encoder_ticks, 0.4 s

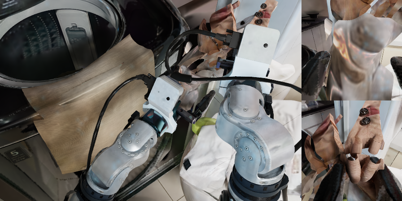R joints -74 0 -7 -2 38 83 -42, 438 -39 786, 96 13 -27, 13 -99 0, 23. L joints -30 0 -10 -28 -7 54 5, 397 36 703, 95 -31 -2, -31 -95 0, 77. Camera 52 -20 1176, 50 21 -84, 38 -92 0
1204,2048,1973,2022,2480,2993,1575,23,1705,2043,1933,1728,1969,2667,2110,77

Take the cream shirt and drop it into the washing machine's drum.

1204,2048,1973,2022,2480,2992,1576,0,1630,2026,1946,1889,1969,2576,2113,77
